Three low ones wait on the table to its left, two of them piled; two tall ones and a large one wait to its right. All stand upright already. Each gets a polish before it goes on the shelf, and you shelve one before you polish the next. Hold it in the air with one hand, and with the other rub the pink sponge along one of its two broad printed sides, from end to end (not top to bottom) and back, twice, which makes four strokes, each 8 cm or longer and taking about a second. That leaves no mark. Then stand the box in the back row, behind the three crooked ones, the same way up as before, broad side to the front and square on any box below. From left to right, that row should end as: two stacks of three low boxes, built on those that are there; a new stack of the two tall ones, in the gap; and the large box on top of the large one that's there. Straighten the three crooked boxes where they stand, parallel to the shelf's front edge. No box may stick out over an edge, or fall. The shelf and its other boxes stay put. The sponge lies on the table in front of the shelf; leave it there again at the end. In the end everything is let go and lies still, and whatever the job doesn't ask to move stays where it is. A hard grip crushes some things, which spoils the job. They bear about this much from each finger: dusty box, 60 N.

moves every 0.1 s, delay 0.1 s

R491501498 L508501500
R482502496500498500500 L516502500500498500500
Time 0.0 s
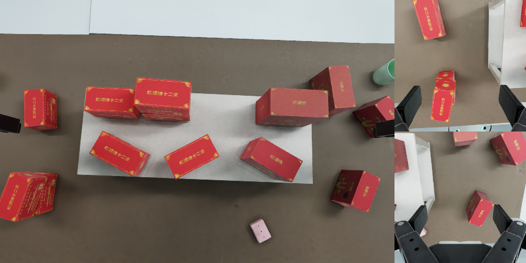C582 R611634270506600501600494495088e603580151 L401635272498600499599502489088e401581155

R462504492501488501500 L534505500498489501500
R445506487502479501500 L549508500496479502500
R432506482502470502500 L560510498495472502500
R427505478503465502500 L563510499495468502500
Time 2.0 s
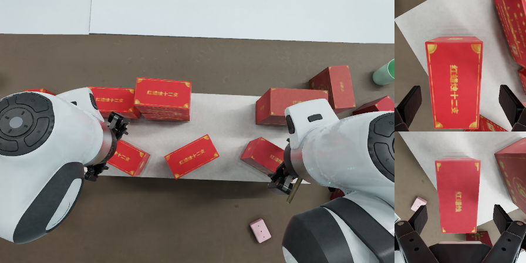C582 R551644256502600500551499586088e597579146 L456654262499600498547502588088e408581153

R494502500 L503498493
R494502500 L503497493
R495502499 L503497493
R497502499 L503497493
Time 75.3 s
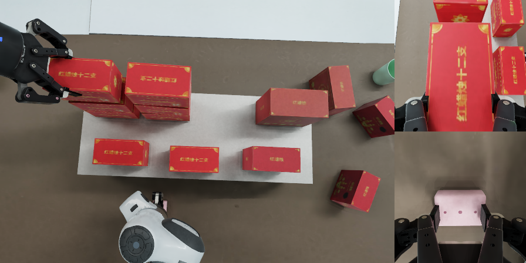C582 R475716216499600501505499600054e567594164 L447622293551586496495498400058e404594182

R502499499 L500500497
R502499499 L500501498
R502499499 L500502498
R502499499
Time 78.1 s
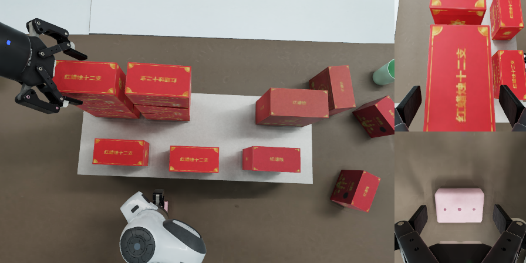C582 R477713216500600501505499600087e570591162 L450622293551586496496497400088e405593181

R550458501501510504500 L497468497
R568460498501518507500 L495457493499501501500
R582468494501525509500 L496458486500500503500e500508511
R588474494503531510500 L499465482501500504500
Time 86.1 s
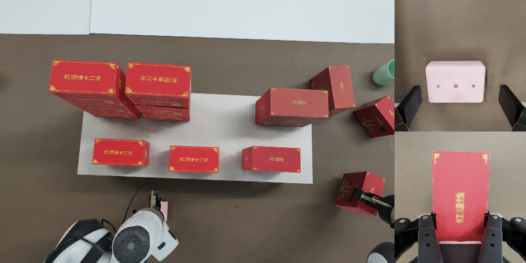C582 R626685229504599512593500464052e603581112 L474716214501600500495500400078e411580143

R437431492488477521490 L507508504500500501460
R430441492490476522490 L504505503499500501460
R427448493491476523490 L501502502499500500460
R423454495493477525490 L499492499499500500460
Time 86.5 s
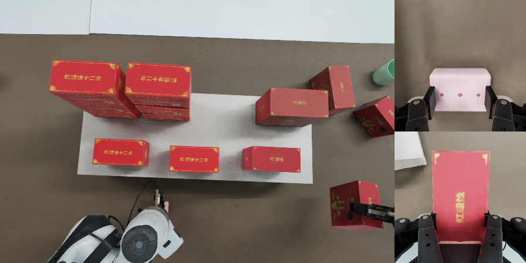C582 R607666223483598497598517486052e607582107 L477718215501600500495500400054e412580146

R421456497495477526490 L498483497499500501460
R419460502498478527490 L502461495503495499460
R417463506499479528490 L504441492506490497490
R415467511501480529490 L512419492511483494490
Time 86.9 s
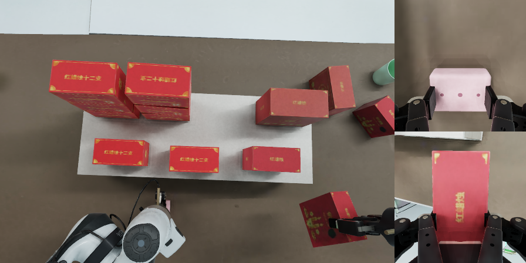C582 R583654218460591487591541506052e611582109 L479713217502600502498502400054e411580142

R414471515502480530490 L516405491514478490490
R414475519504481530490 L521398492514476487490
R414478522505482531490 L522399493513476484490
R421481524506485529490 L520402494510477481490
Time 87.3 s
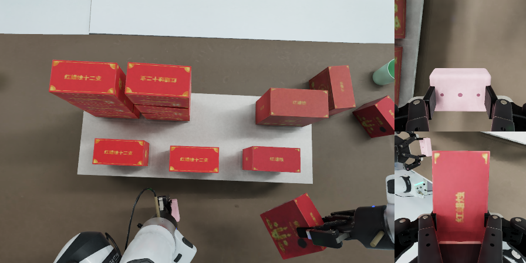C582 R558646218438576479572565525052e614581114 L488687219511598518522516404054e406579128

R428483526507488527490 L520406495508479479490
R442486526506493520490 L518407495505481477490
R451487525504496514490 L517407495503482475490
R462488524503499508490 L516411495502485473490
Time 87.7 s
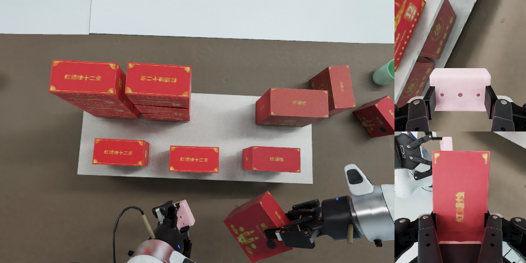C582 R541643220427563475554577535052e614579121 L498660222527591531545516412054e401581116

R468489523502500506490 L515415496501487472490
R473490522502501504490 L517431498501491476490
R475492521501501504490 L520446499500494479490
R479494520501502504490 L522469500499497485490
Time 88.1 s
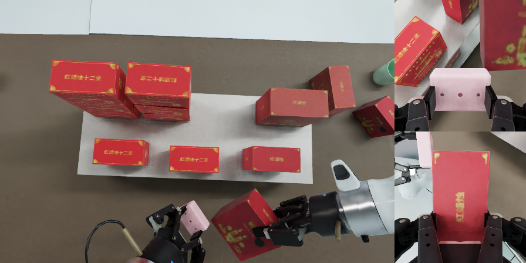C582 R535641221426562474552577537052e613579124 L504639225543582537558506419054e398582112

R482495519501502503490 L524486502499498490490
R485496519500502503490 L522500502499500494490
R486496518500502503490 L522507502498501495490
R486496518500502503490 L517508501498501496490
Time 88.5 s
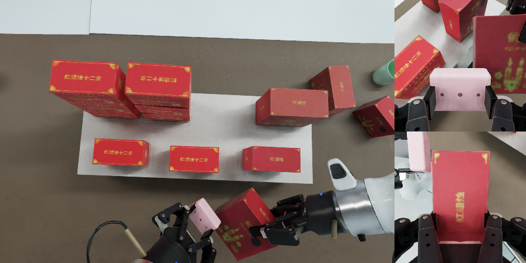C582 R534641221426562475551577538052e612579125 L509638227547580538560502420054e399581114

R486496517500502503490 L513506501499501496490
R488498515 L509500498499501497490
R492499511 L505496495500501497490
R496499506 L503493494
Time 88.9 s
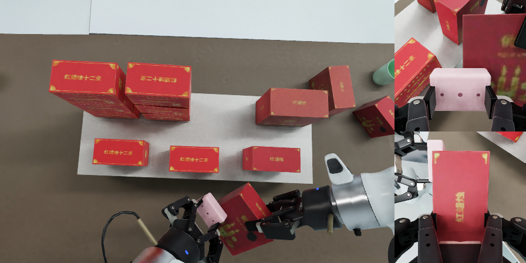C582 R531641225424560476551578536052e611578127 L512641228548580537560501420054e401580118

R499498502 L502493493
R501497499 L502493493
R503498497 L502493493
R503498497 L501494494
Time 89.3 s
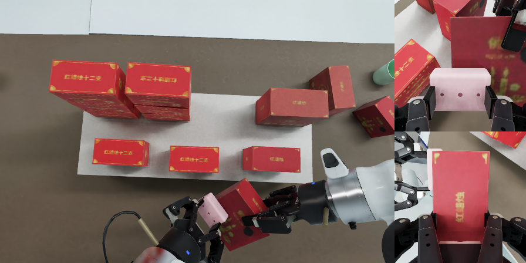C582 R530640227424560476550578536052e610578129 L513640228548579537560500420054e401580118

R503499496 L499495494
R503499496 L497496495
R503499496 L496497496
R503499496 L496498497
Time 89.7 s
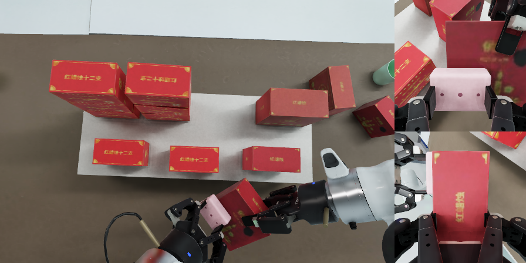C582 R530640227424560476550578537052e610578129 L514639227550579536559499420054e401580118

R503499496 L495499497
R502500496 L495501498
R502501496 L496503498
R501502497 L496504499
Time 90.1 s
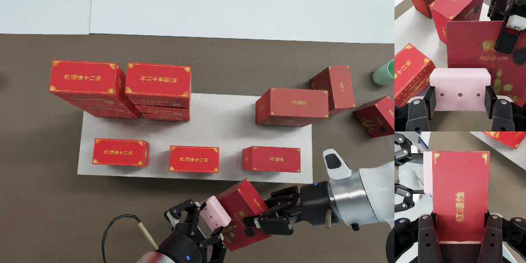C582 R531640226424560476550578537052e611578128 L513638227550578537559500419054e401581117

R500502498 L497503499
hold
hold
hold
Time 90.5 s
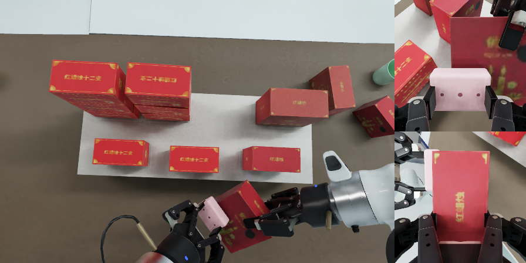C582 R531640225424560476550579537052e611578128 L512639227550579537559500419054e400581117

hold
L500508508
L501516516
L504515512
L509512507
L521508493
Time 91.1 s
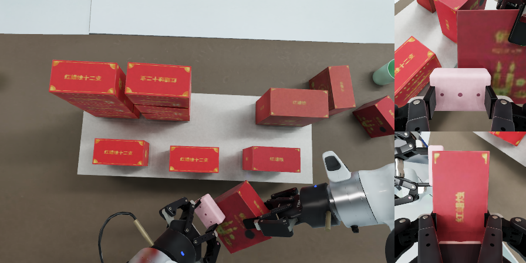C582 R531640225424560476550579537052e611578128 L511642228549579537560500420054e401581117

L530506480
L539506467
L543506459
R498498501 L542505456
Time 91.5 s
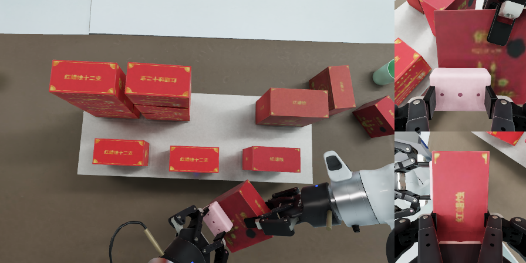C582 R532641226423560476550579536052e611578128 L518642220551578536559500419054e401581115

R496496501 L540505457
R496496501 L531505467
R497496501 L524505478
R498496501 L513505495
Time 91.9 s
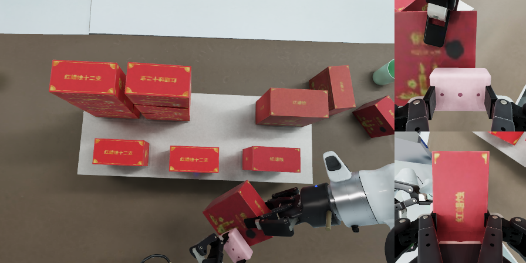C582 R531641225424560476550578537052e611578128 L527642208551578535558499419054e402582112

R499497502 L504505508
R499499501 L494505523
L485505534
L474506546
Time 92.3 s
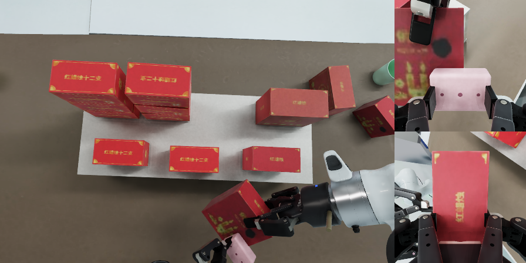C582 R531639226424560477550578538052e610578128 L526641209552578536559499419054e401582112

R500502498 L468509554
R500503497 L468511553
R500503498 L472512549
R502502499 L483512538
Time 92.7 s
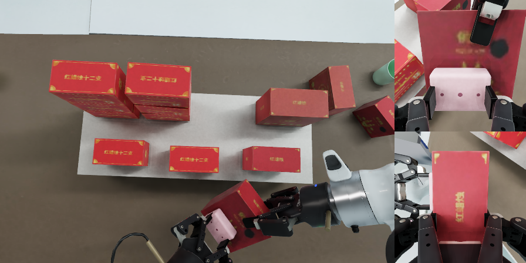C582 R530639226424560476550578537052e611578128 L514641223550577539560501420054e400581114

R503502500 L491512529497500501490
R503502500 L503511514497500501490
R502502500 L511509503
L522508489
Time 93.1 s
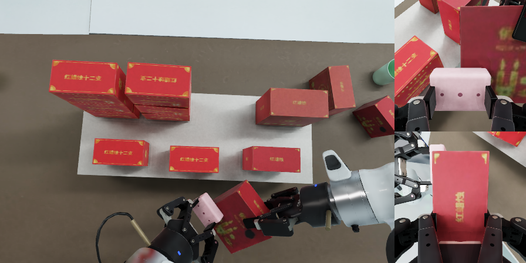C582 R531640225424560475550579536052e611578128 L510642228550578538560501420054e400581116

L531507477
R500501502 L539506465
R499500502 L544505458
R498497503 L543504457
